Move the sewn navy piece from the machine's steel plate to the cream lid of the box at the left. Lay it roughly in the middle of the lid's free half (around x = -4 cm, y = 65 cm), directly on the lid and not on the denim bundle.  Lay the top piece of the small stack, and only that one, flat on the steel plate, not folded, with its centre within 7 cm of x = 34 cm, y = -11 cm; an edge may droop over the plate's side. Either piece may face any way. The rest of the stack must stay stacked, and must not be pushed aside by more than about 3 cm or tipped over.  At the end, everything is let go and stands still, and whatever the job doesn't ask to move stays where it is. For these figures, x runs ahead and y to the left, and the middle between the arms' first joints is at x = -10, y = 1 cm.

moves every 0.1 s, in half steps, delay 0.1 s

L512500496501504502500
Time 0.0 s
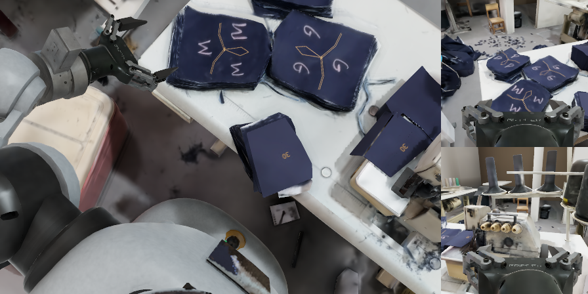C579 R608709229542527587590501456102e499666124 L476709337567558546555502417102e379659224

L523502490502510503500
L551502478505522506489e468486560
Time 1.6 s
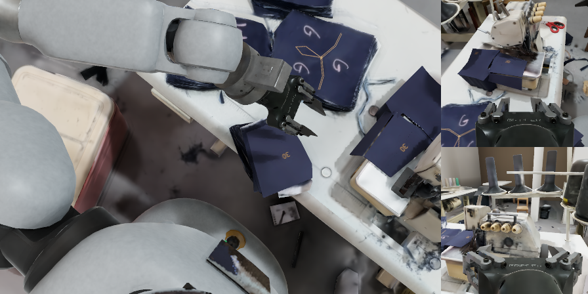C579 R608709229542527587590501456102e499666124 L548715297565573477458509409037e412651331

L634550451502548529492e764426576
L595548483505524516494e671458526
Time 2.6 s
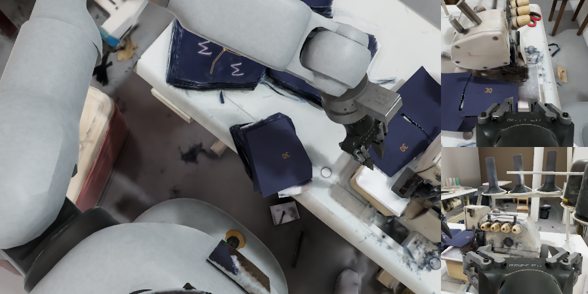C579 R608709229542527587590501456102e499666124 L574728284545581462436500423027e458642343

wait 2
L501504502
L502508503
L502512503
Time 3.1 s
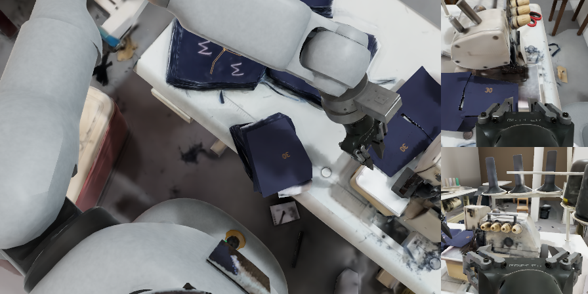C579 R608709229542527587590501456102e499666124 L574729285545581462436500423027e459642343

L500510500e514472505
L499512498e515466506
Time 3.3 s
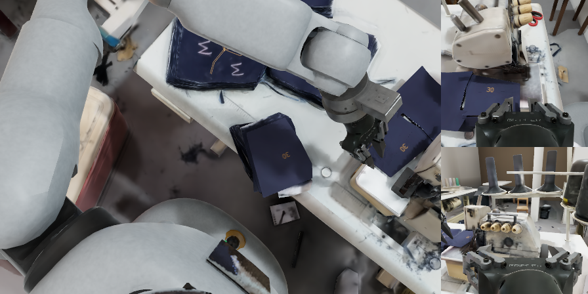C579 R608709229542527587590501456102e499666124 L574730284545581462436499423027e460640343

L502512506
L501514504502498499500
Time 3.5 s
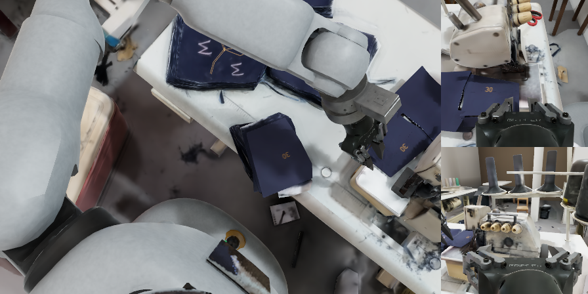C579 R608709229542527587590501456102e499666124 L574731285545581462436500423027e461638343

L501510502
L498510497e512476503
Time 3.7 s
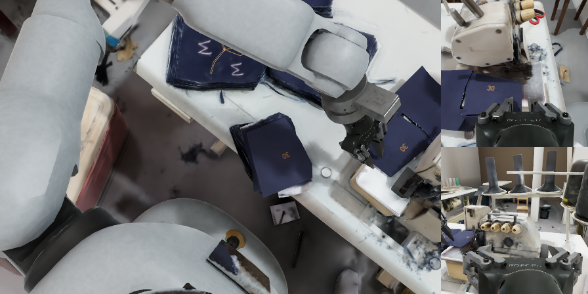C579 R608709229542527587590501456102e499666124 L575732286546581463437501422027e461637344

L499510498e518468504
L498512504
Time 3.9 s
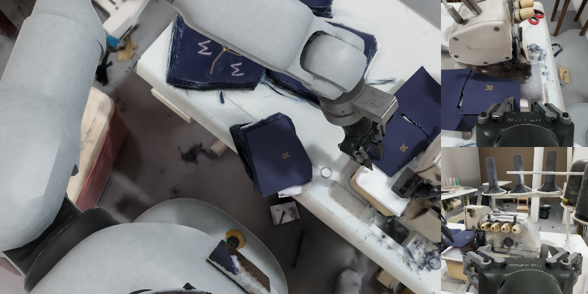C579 R608709229542527587590501456102e499666124 L575733285546581463437500422027e462636344

L498510501
L500510500
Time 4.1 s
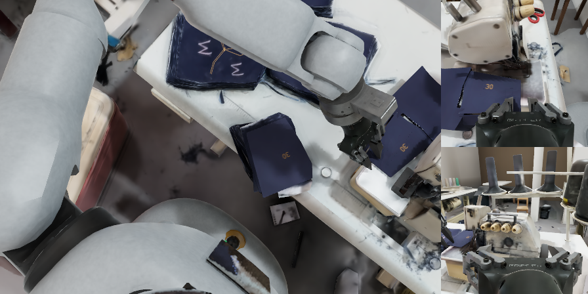C579 R608709229542527587590501456102e499666124 L575734286546581463437501422027e463635344

L499512498e514486499
L497516500e516482501
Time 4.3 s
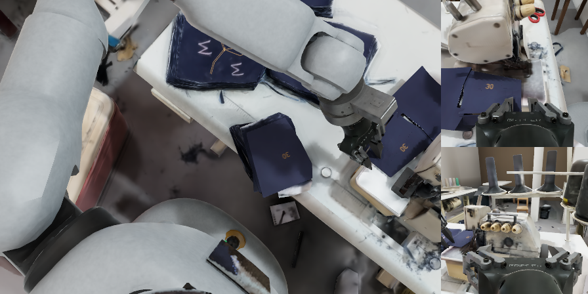C579 R608709229542527587590501456102e499666124 L575734285546581463437501422027e464634344

L500500500500500500500
L500500500
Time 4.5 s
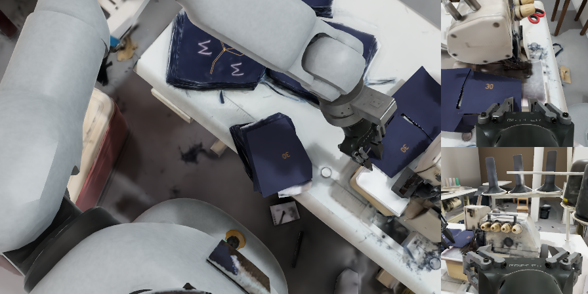C579 R608709229542527587590501456102e499666124 L575734285547580463437501423027e465632344

hold
hold
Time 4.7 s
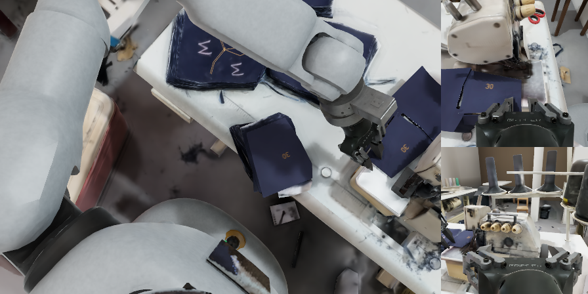C579 R608709229542527587590501456102e499666124 L575734285547580463437501422027e465632344

L497502500500500500474
L497504500500500500474
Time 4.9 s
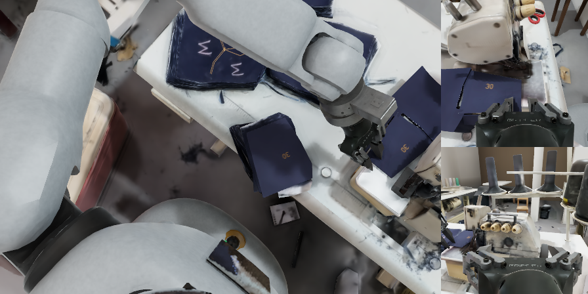C579 R608709229542527587590501456102e499666124 L575734285547580463437501422022e465632344

L499504498500500500483
L499502498500500500492
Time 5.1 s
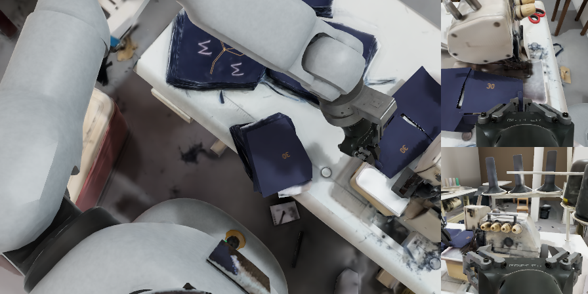C579 R608709229542527587590501456102e499666124 L575735285547580463437501422009e465632344

L499502498500500500492e510486500
L499502498500500500492e510486500
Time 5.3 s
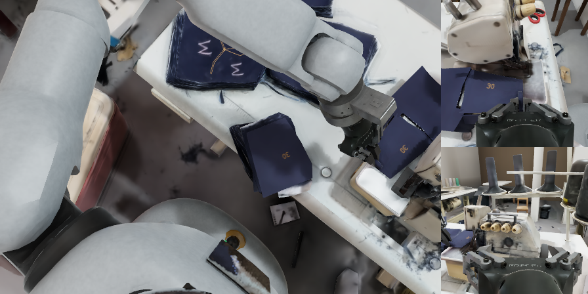C579 R608709229542527587590501456102e499666124 L575735285547580463437501422009e465632344

hold
hold
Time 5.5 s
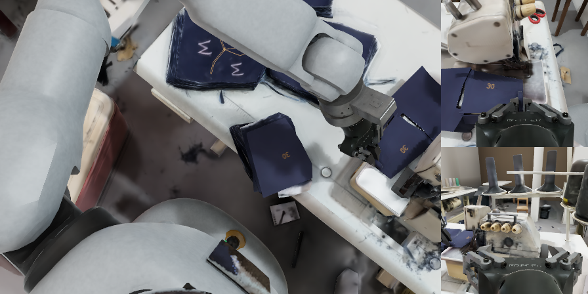C579 R608709229542527587590501456102e499666124 L575735285547580463437501422009e466631344

hold
hold
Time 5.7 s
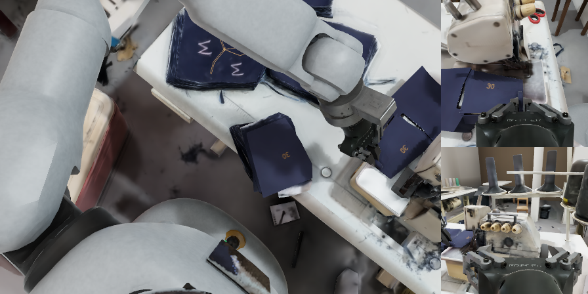C579 R608709229542527587590501456102e499666124 L575735285547580463437501422009e466631344

L494490495
L489480488503502500492
L475450481506500495492
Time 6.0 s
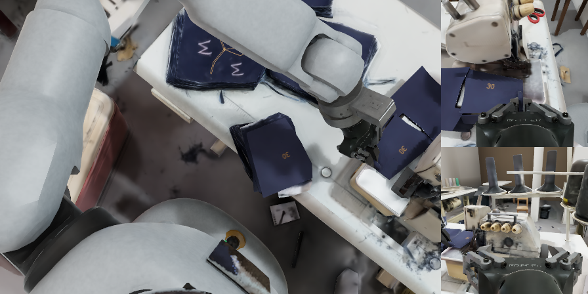C579 R608709229542527587590501456102e499666124 L574734284546581463437501422009e465630344

L467422480510498490492
L440400503515494481492e405440514
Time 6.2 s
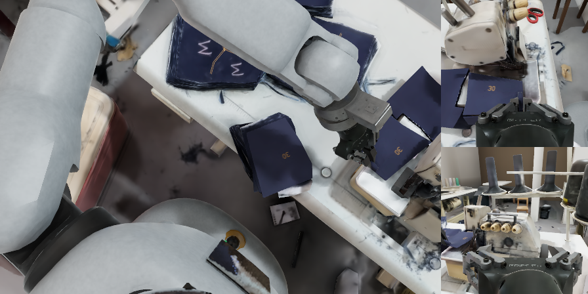C579 R608709229542527587590501456102e499666124 L570728284549581468438506422009e459626345

L419390529519490473492e360438508
L388416550516482478492
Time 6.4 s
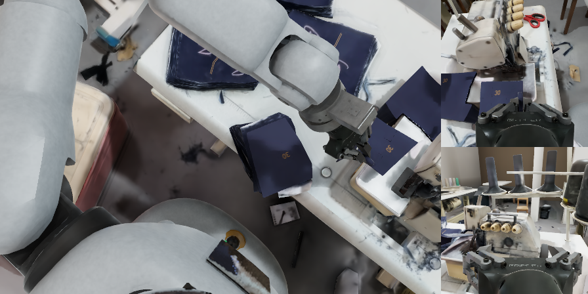C579 R608709229542527587590501456102e499666124 L563717289558578477443518420009e446621346

L376442552511480484492
L368470560506476491492
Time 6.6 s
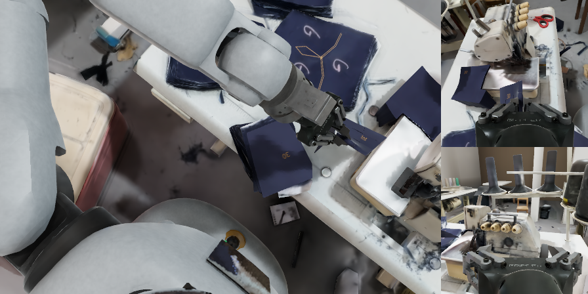C579 R608709229542527587590501456102e499666124 L550712296563576485451525417009e427618343

L370484566502472493492
L368496568501472494492
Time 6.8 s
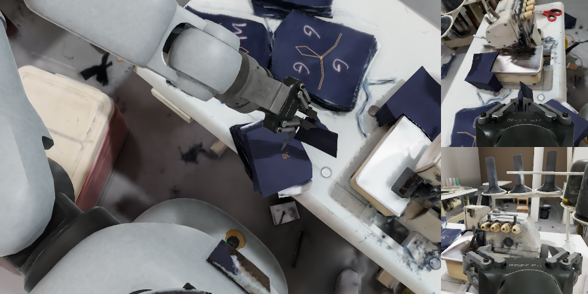C579 R608709229542527587590501456102e499666124 L536711304566575493460527413009e407618335

L371496568501472492492
L368504565502470493492
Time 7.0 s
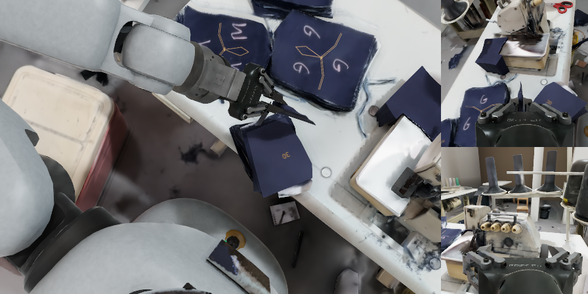C579 R608709229542527587590501456102e499666124 L526711309568574498467529410009e393619326

L365512560502470493492
L362524550499466496492e406466343
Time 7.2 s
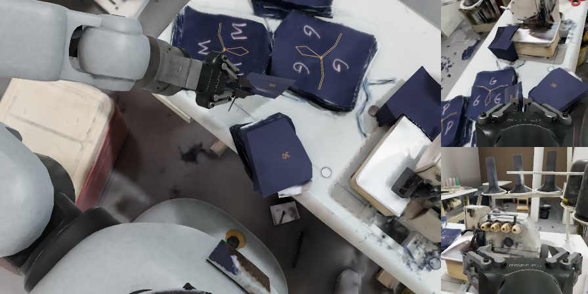C579 R608709229542527587590501456102e499666124 L509712317569571508479531407009e374620304

L359534549497462500492e441440369
L357542546497460502492
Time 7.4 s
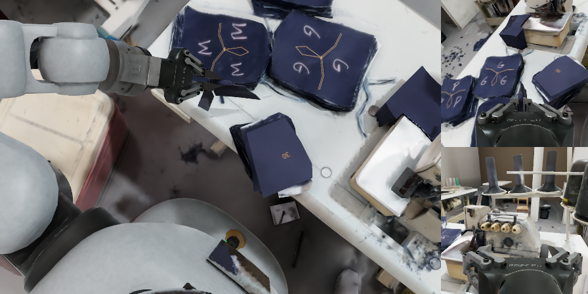C579 R608709229542527587590501456102e499666124 L495715322568571516492530405009e367616290

L353550544497456502492
L353558534494456502492
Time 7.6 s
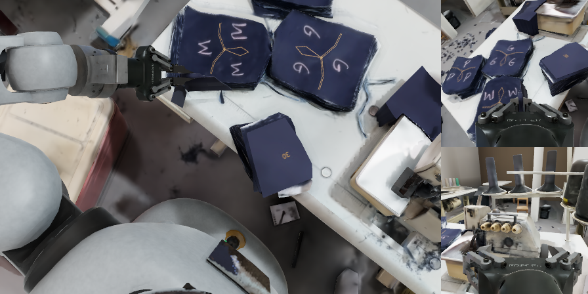C579 R608709229542527587590501456102e499666124 L480720326565572526506529404009e364611279

L353562529495458504492e499450456
L353568529495458504492e503458485
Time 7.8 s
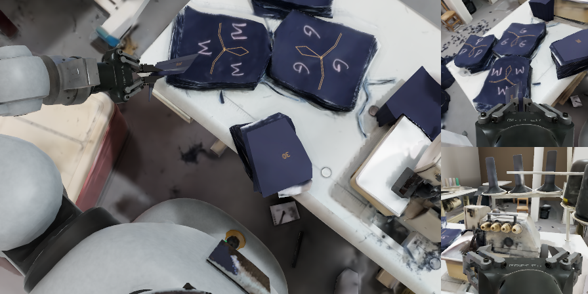C579 R608709229542527587590501456102e499666124 L466726329560573534521527406009e363607273

L354574523495460504492
L355582525495460504492
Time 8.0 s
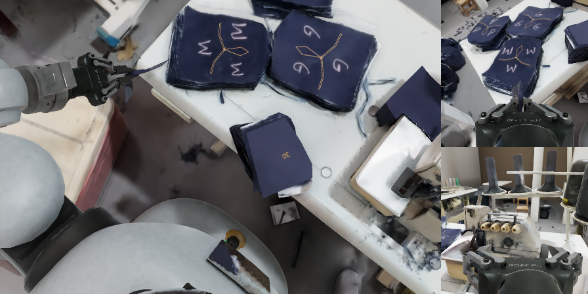C579 R608709229542527587590501456102e499666124 L455731330556574539530526408009e363604272

L360586524497460502492
L364590526498460504492e500528530
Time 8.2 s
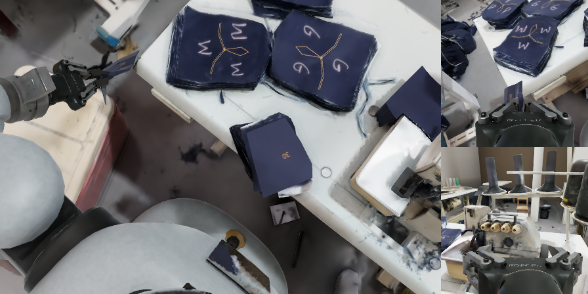C579 R608709229542527587590501456102e499666124 L442739332549575545543524413009e363605271

L366596522496458505492e503536543
L372600520494460505492
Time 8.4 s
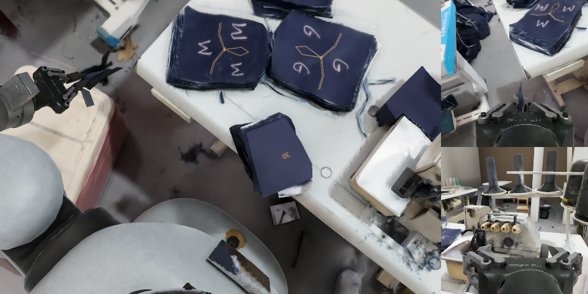C579 R608709229542527587590501456102e499666124 L425751334539576552558523422009e363610275

L373604518494460505492
L377606523496460505492
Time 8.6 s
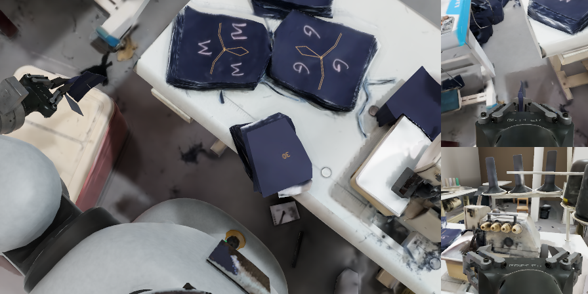C579 R608709229542527587590501456102e499666124 L413761335530578554569521430009e363616277

L381608522496460505492
L383612521496462505492e503598478
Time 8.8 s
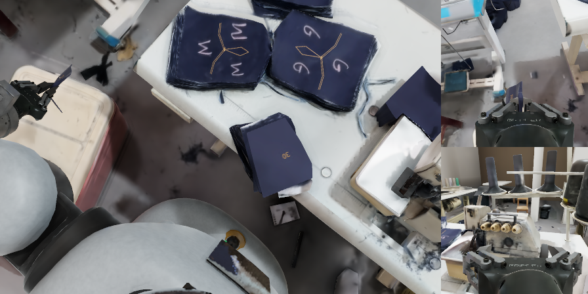C579 R608709229542527587590501456102e499666124 L401772337521580556577521440009e363624276

L385614517495462504492e506608452
L382616517495462504492
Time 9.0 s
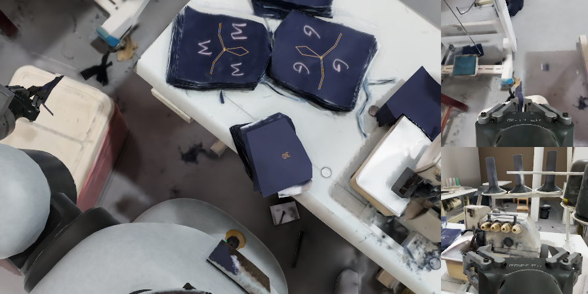C579 R608709229542527587590501456102e499666124 L391784337513582556584521450009e363635273

L382614520498460504492
L381614522498460507492e543632437
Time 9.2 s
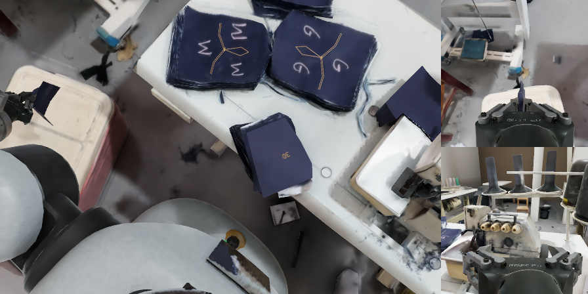C579 R608709229542527587590501456102e499666124 L380796339505583556590521462009e366647267

L381614518496460505492e558638444
L413608518495456504492
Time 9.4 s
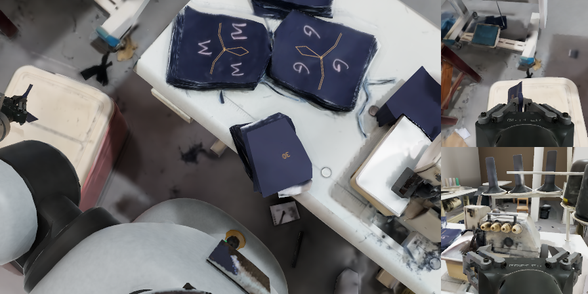C579 R608709229542527587590501456102e499666124 L370808339497584554594521474009e371660262

L443604518495454506492
L539580515495462504492e580604487
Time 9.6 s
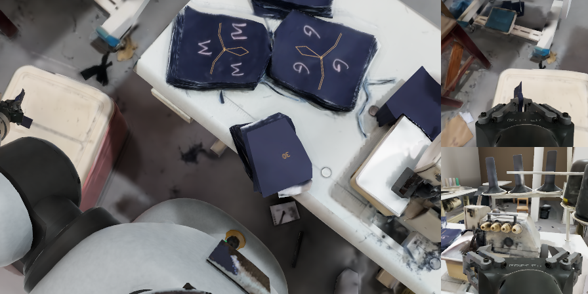C579 R608709229542527587590501456102e499666124 L364818341487585551597522488009e378671261

L608558506494468502492e578588471
L638564513499482496492
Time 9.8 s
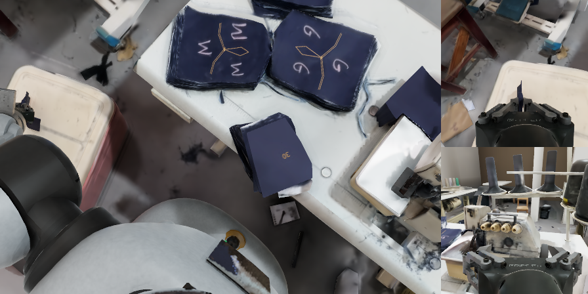C579 R608709229542527587590501456102e499666124 L372826339478586545597525499009e386681260

L629578525504496495492
L572588508
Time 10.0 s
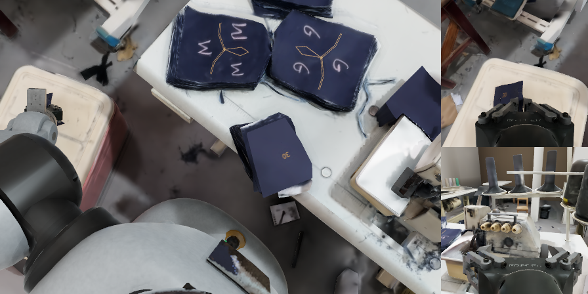C579 R608709229542527587590501456102e499666124 L384831342480586547597522500009e393687260

L538592494496496501492e611568536
L512566496497496502492e591550531
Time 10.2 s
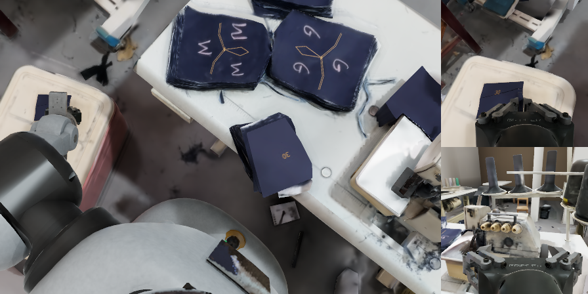C579 R608709229542527587590501456102e499666124 L392842343481586546597522499009e405695264

L504544495498494501492
L494522495498496501518
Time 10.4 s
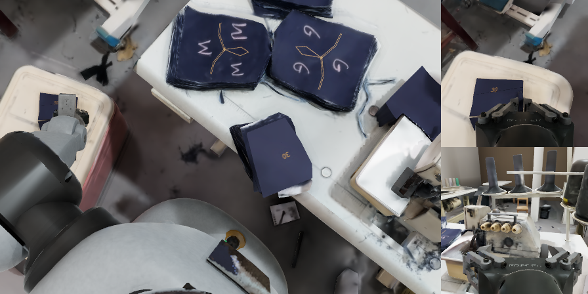C579 R608709229542527587590501456102e499666124 L393847342480587545597523500009e411698267

L496508501500498500518
L498500501500498500515
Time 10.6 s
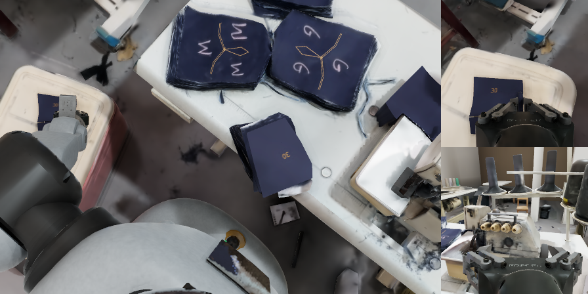C579 R608709229542527587590501456102e499666124 L392848342479587545597523501021e413699268

L502500503500500500505
L504498505
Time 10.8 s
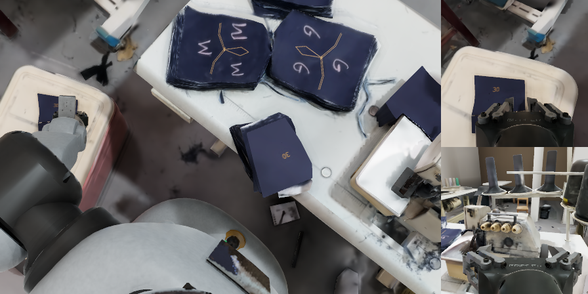C579 R608709229542527587590501456102e499666124 L392848341479587544597523501025e413699268

L504498505
L502498503
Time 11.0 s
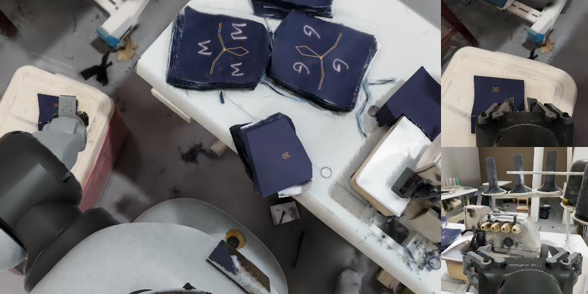C579 R608709229542527587590501456102e499666124 L393848341479587545597523501025e413699268

hold
hold
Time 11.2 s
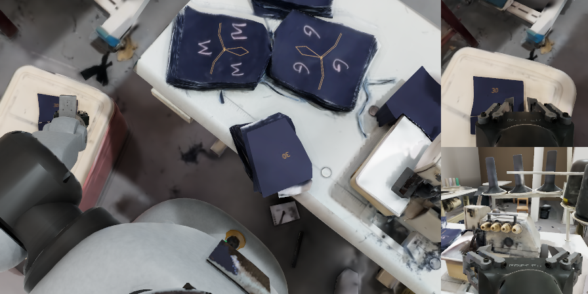C579 R608709229542527587590501456102e499666124 L393848342479587545597523501025e413699268

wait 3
L502488499
L504474499
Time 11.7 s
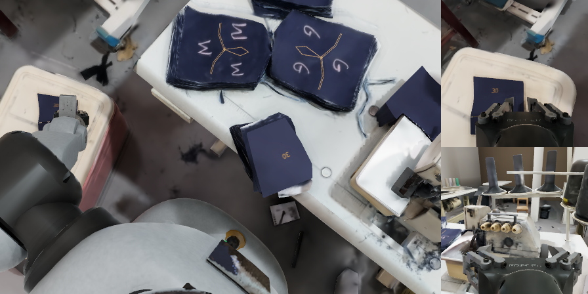C579 R608709229542527587590501456102e499666124 L393847342479587545597523501025e412699267

L513442500
L522414506
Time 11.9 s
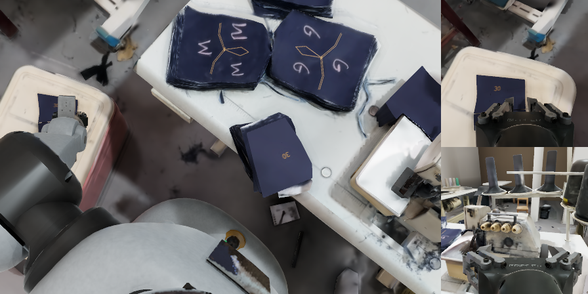C579 R608709229542527587590501456102e499666124 L392842340478587543597524502025e406696262

L535382506503512498500e422448411
L546362505504524495500e416432413
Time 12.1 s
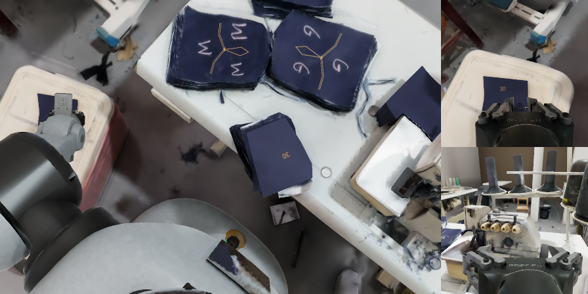C579 R608709229542527587590501456102e499666124 L393835339478587543597524500025e401692256

L546352495502532493500
L548352494501540494500
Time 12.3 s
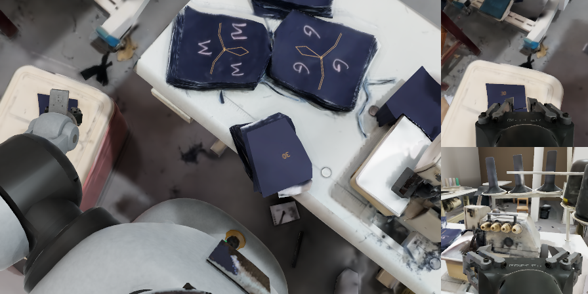C579 R608709229542527587590501456102e499666124 L397818337485588545597523489025e389682246

L551350494501544494500
L552352488501544494500
